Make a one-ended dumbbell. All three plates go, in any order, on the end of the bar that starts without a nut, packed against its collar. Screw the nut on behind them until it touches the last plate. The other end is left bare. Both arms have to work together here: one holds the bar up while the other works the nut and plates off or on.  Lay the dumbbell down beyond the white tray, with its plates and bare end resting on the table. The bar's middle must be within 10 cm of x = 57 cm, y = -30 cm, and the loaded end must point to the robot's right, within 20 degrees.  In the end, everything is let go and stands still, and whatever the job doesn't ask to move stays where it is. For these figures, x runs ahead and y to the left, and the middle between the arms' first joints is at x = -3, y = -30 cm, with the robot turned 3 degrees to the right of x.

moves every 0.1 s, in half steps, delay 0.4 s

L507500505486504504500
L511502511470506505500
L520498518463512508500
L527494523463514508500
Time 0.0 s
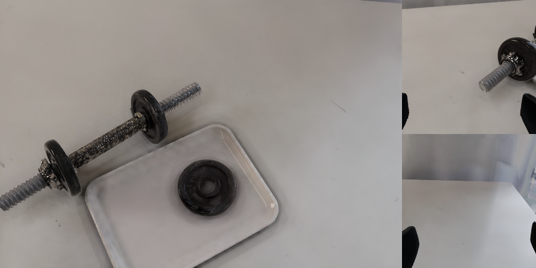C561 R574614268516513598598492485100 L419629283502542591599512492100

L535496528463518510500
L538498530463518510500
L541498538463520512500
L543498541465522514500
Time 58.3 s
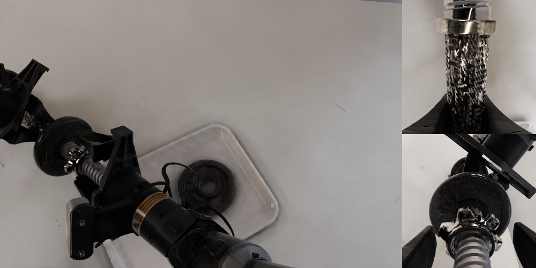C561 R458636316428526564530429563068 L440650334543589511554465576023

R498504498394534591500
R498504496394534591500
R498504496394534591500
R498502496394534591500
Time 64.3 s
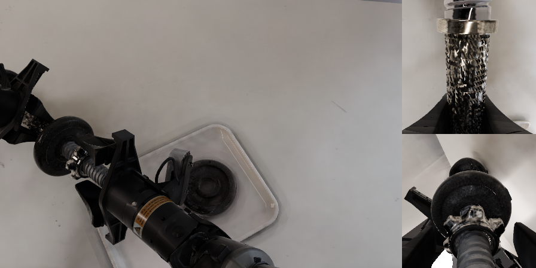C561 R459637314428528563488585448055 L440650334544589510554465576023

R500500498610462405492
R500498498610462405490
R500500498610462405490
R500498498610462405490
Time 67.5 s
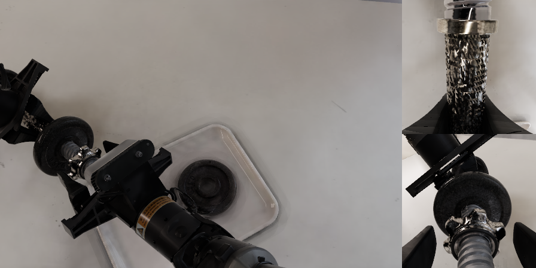C561 R460636314428527564569539561068 L439650334543590511555465576023

R500502498392538593500
R500500498463514532468
R500500498533490472468
R500498498584472428482
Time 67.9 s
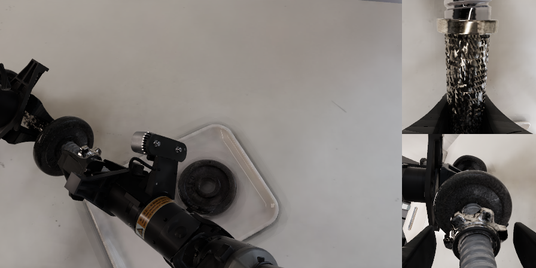C561 R460636314428528563540591506068 L439650334543590511554465576023

R500498498603466412492
R500498498606464407492
R500500498608462407492
R500500498608462407490
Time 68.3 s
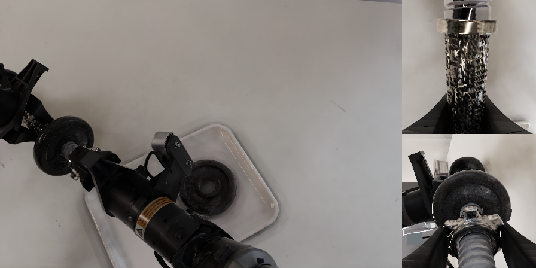C561 R460636314428528564539592503046 L439650334543589511554465576023

R500500498608462405490
R500500498610462405490
R500500498610462405490
R500500498610462403490
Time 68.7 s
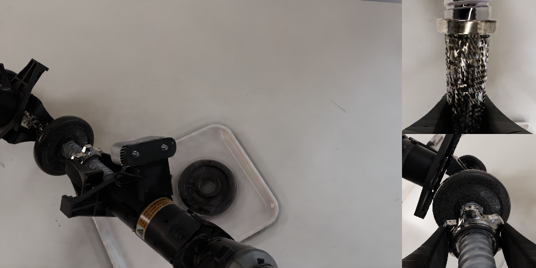C561 R460636314428527564568544558046 L439650334543589511554465576023

R500500498610462403490
R500502496610462403490
R498502496610462403490
R498502496608462403490
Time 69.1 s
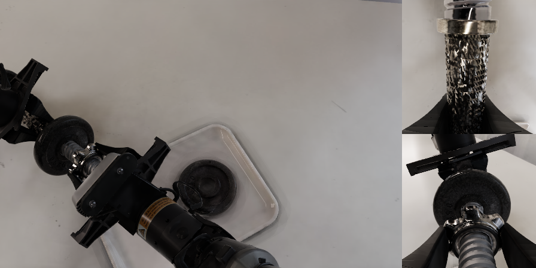C561 R460636314428526564555467576046 L439650334544589511553465577023

R498504496608462403490
R498504498608462403490
R500502498608462403490
R500502498573474433524
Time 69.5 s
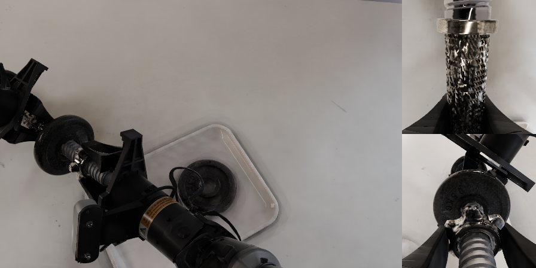C561 R460635314427526564506410544046 L439649334544589511553465577023

R500502500538486465524
R498500500511496489515
hold
hold
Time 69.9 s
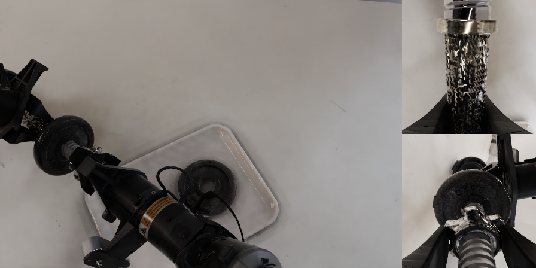C561 R460636314427527563455412486054 L439650334544589511554465576023

hold
hold
hold
hold
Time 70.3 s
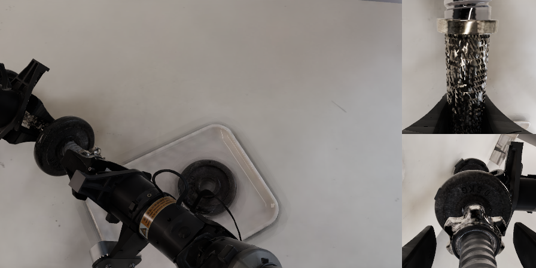C561 R460636314427528563451415481068 L440650334544589511554465576023

hold
hold
hold
R500498500465512530500
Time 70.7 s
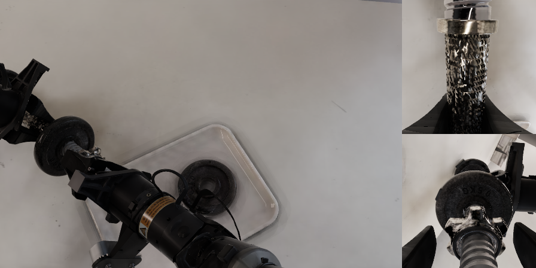C561 R460636314427528562451415481068 L440650334544589511554465576023

R500498500430524560500
R500500500405534583500
R502498500396536590500
R502500500394536593500
R502500500392536593500
R502500500392536593500
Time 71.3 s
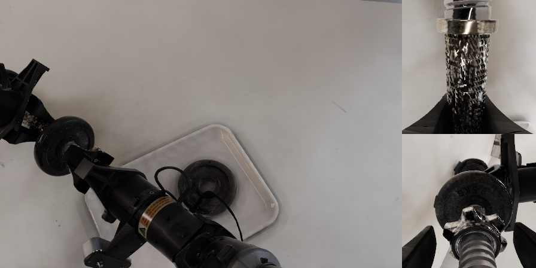C561 R460636314427528563473404512068 L440650334544589511554465576023

R502502500392536593500
R502502500392538593500
R502502500394538593500
R502502500394538593500
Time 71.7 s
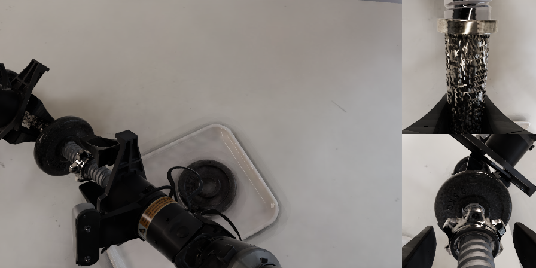C561 R460636314427528563529429564068 L440650334544589511554465576023

R502500498394536595500
R502500500394538595500
R502500500394538595500
R502502500394536593500
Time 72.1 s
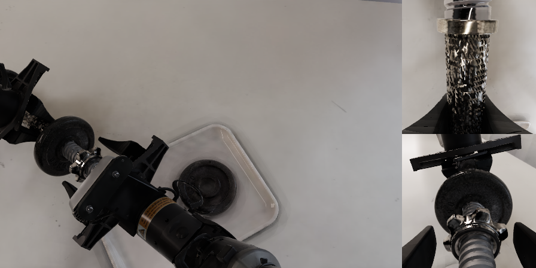C561 R460636314428528563566499575068 L440650334544589511554465576023

R504502500394538593500
R504502500394538593500
R502500500394538593500
R502500500394538595500
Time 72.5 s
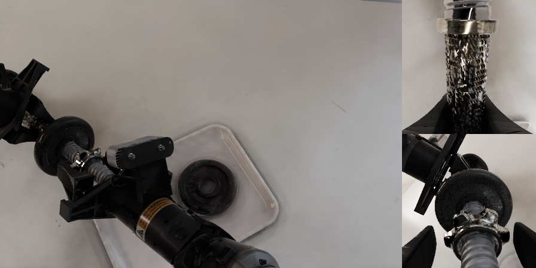C561 R460636313428528563560571537068 L440650334544589511554465576023

R502498500394538595500
R502498500464514534468
R504498500535488474468
R504496500587470430482
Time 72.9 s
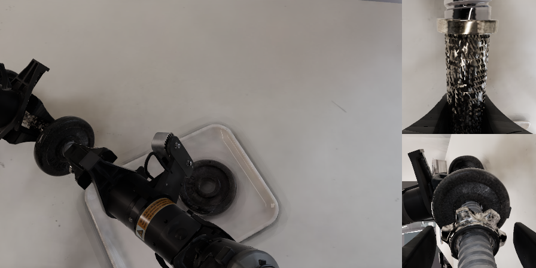C561 R460637313428529563516595474068 L440650334544589511554465576023

R504498500603466414492
R504498500608464409492
R504498500610462407492
R504498500610462407490
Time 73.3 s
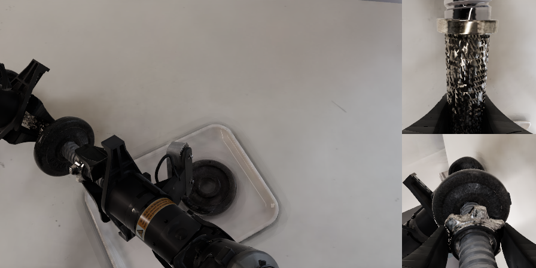C561 R460636313428529563513595471046 L440650334543589510555465576023

R504498500610462407490
R502498500612460407490
R502498498612460405490
R502498498612460405490
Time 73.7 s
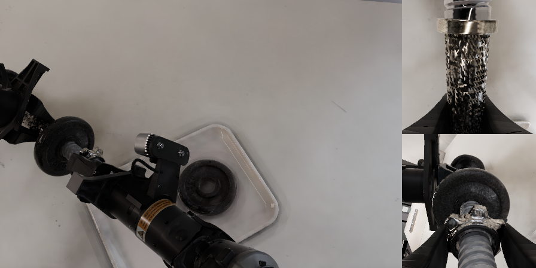C561 R460636313429529564559574532046 L440650334544589511554465576023

R502498498612460405490
R502500496612460405490
R502500496612460405490
R502500496612460405490
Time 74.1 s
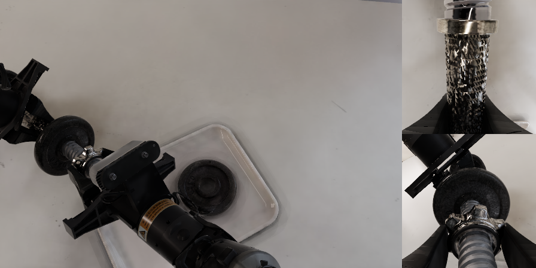C561 R461636314429528564568506573046 L440649334544589511553465577023

R500500496612460405490
R500502496612460403490
R502502498612460403490
R502502498610462405490
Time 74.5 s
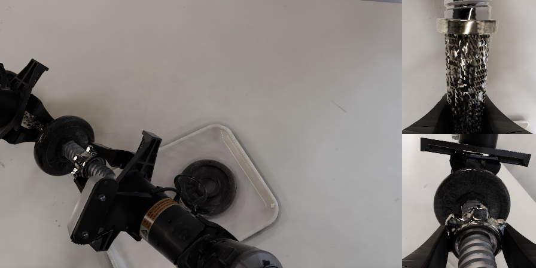C561 R461635314428527564534433566046 L440649333544589510553465577023

R502502498610462405490
R502502498540486465524
R502502498471510525524
R502502498416528572515
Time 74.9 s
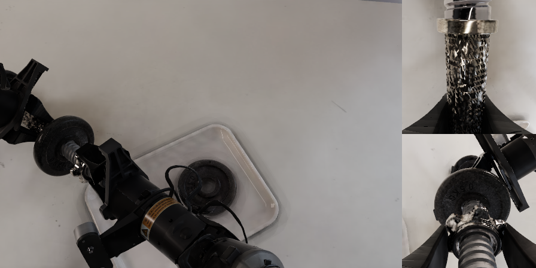C561 R461635313427527563477404515046 L440649333544589510554465576023

R502502498397534588500
R502502498392536593500
R502504498392536593500
R502504498392536593500
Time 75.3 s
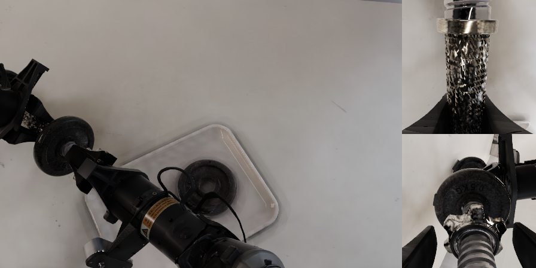C561 R461635313427527563474404511068 L440649334544589510554465576023

R502504498392536593500
R502506496392536593500
R500504496394534593500
R500504496394534593500
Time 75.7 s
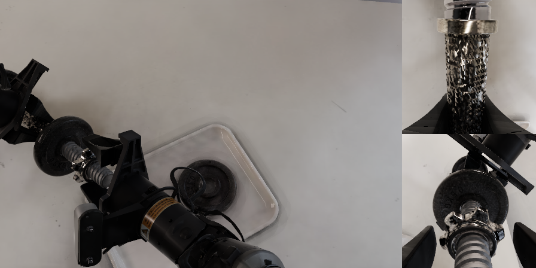C561 R461635314428527564530429564068 L440649334544589510554465576023

R502504496394536593500
R502504496394536593500
R502504496394536593500
R502504498394536593500
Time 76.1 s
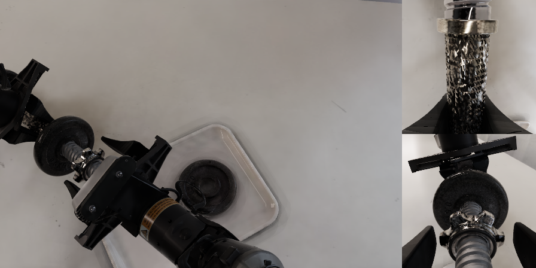C561 R461635313428527564567500575068 L440650334544589511554465576023

R502502498394536593500
R502502498394536593500
R502502500394538593500
R502500500394538595500
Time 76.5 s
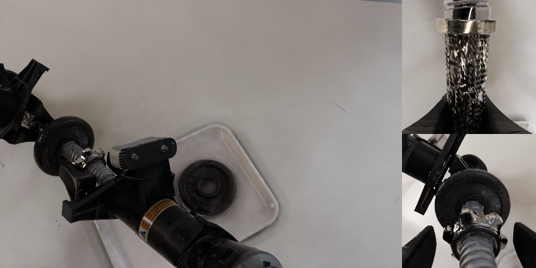C561 R461636313428528564560571536068 L440650334544589511554465576023

R502500500394538595500
R502498500431526564500
R502498500466514534500
R502498500489504511500
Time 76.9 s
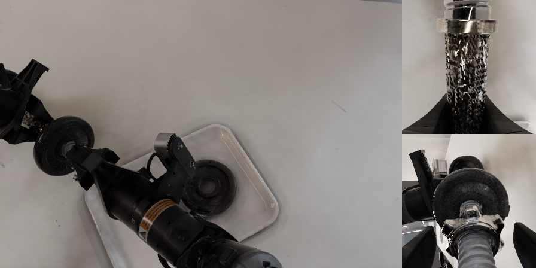C561 R461636313428529563516595474068 L440650334544589511554465576023

hold
hold
hold
hold
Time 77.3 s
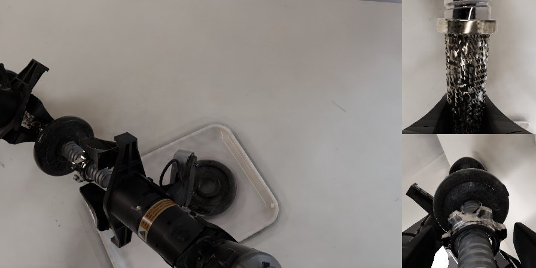C561 R460636313428529563486583446068 L440650334544589511554465576023

R504500500537488470468
R504502500572476440468
R502502500597468417482
R502500498606464409492
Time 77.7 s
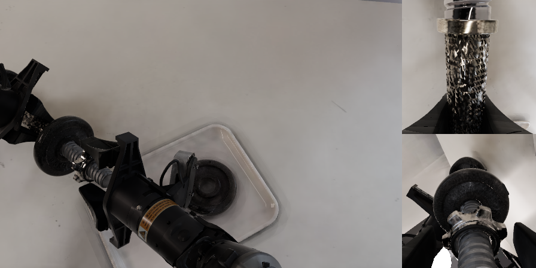C561 R460635313428529563485583446068 L440650334544589511554465576023

R502500498608462407492
R502500500608462407492
R500500498608462407490
R500500498610462407490
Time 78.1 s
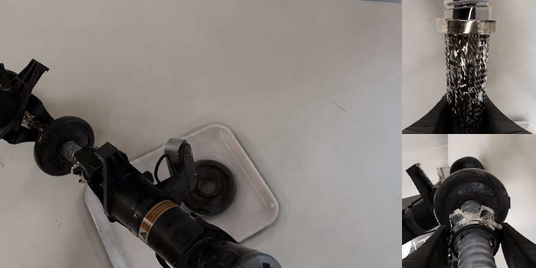C561 R461636312428528564526596487046 L440650334544589511554465576023

R500498498610462405490
R500498498610462405490
R500498498610460405490
R500498500610462405490
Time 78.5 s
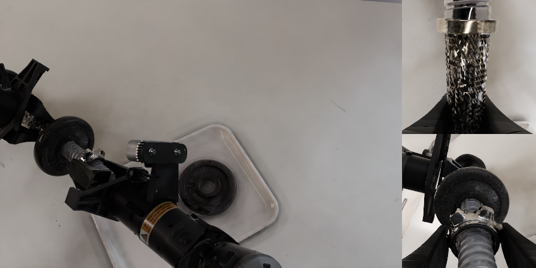C561 R461636312428528564565560547046 L440650334544589511554465576023

R500498498610462405490
R500498498610460405490
R500498500608462405490
R500498498608462405490
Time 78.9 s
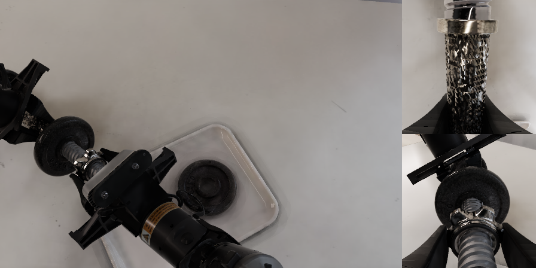C561 R462636313428527564562485577046 L440650334544589511554465576023

R498500498610462405490
R500500500608462405490
R500500498608462405490
R500500498608462405490
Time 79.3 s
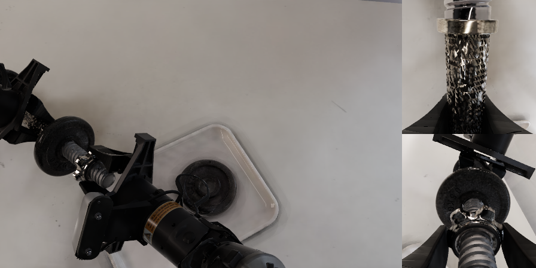C561 R462635313428527563519420556046 L440650334544589510554464576023

R500500500538486465524
R500500500469510526524
R500500500416528572514
R500500500397534588500
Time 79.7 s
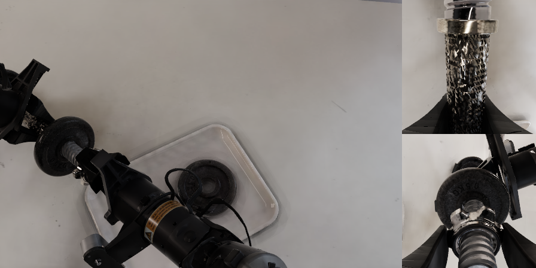C561 R462635312427527563464407498046 L440650334544589510555464576023

R498502500392536593500
R498502498392536593500
R500502498392536593500
R500504498392536593500
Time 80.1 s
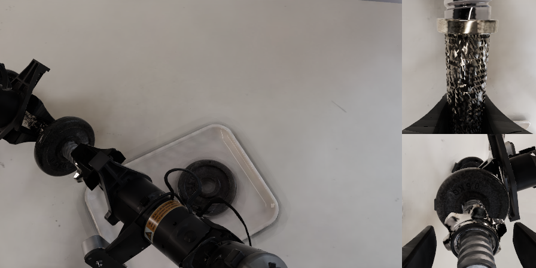C561 R462635313427527563487404526068 L440650334544589510555464576023

R498504498392536593500
R498504498392534593500
R498506496392534593500
R498504496392534593500
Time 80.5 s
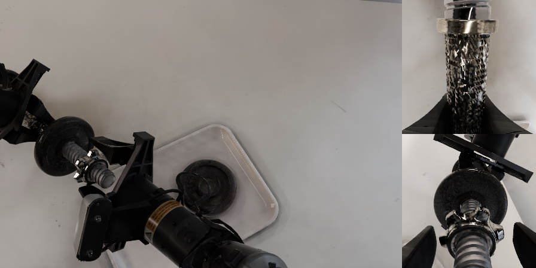C561 R462635313428527564542444571068 L440650334544589510555464576023

R498506496392534591500
R498506496392534591500
R498506496392534591500
R498506496394534591500
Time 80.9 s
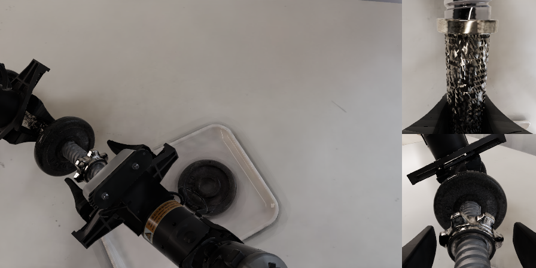C561 R462635313428527564569521569068 L440650334544589510555464576023

R498504496394536591500
R498502496394536591500
R498502496463512532468
R498502498533488472468
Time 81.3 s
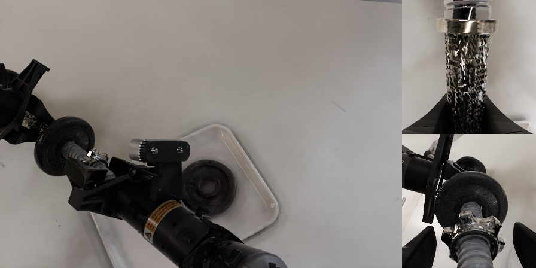C561 R462635313428528564551584520068 L440650334544589510555464576023

R500502498584472428483
R500500498603466412492
R500500498608464407492
R500500498608462407492
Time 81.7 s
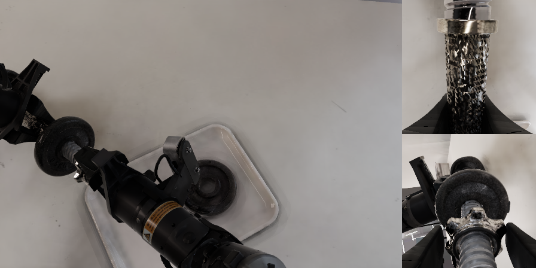C561 R462635312428528564528595489046 L440650334544589510555464576023

R500502496608462407490
R500502498608462407490
R500502498610462405490
R500502498610462405490
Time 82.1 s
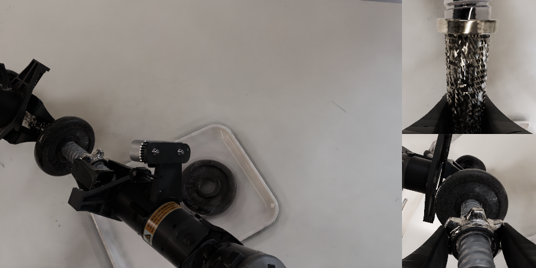C561 R462635312428527564565560547046 L440650334544589511554465576023

R500502496610462405490
R500502496608462405490
R500502498608462405490
R500502498608462405490
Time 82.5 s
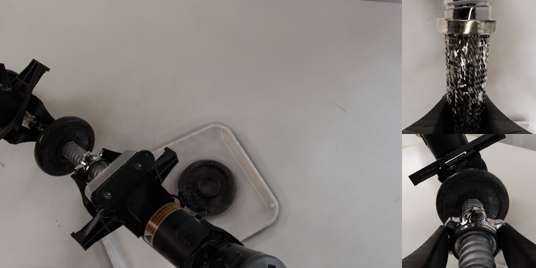C561 R462635312428527564562485577045 L440650334543589511554465576023

R500502498610462403490
R500502498610462403490
R500502500610464403490
R500502500608464405490
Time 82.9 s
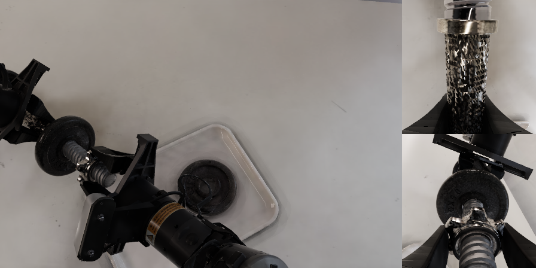C561 R463635312427526563520420556045 L440650334544589511554465577023

R500502500573476435524
R500504500536486466524
R500502500511496489515
hold
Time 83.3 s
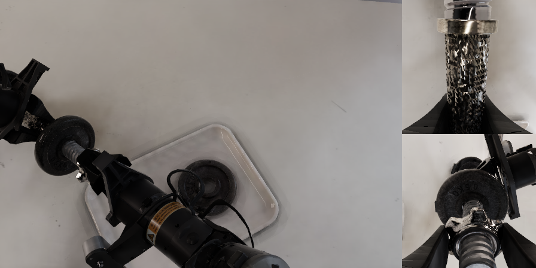C561 R463634312427527563464407498045 L440649334544589511553465577023

hold
hold
hold
hold
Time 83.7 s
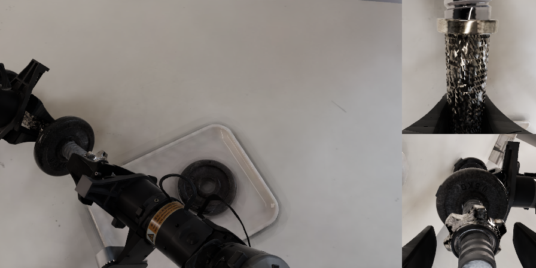C561 R463635312427527563451415480068 L440650334544589510554465576023

hold
hold
hold
hold
hold
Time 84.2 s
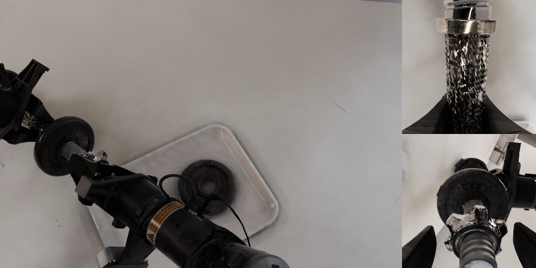C561 R463635312427528562451415480068 L440650334544589510554465576023

R498498500465512530500
R498498500430524560500
R498498500403534583500
R498498500394536593500
R498500500392536593500
R498500500392536595500
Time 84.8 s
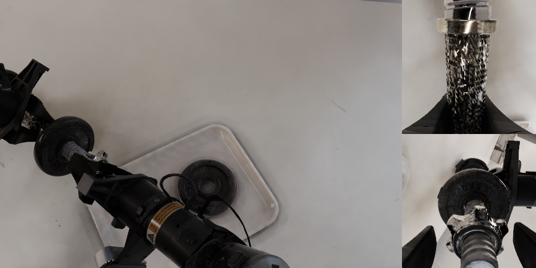C561 R463635312427528563461408496068 L440650334544589510554465576023

R498500500394536593500
R498500498394536593500
R498500498394536593500
R498500498394536595500
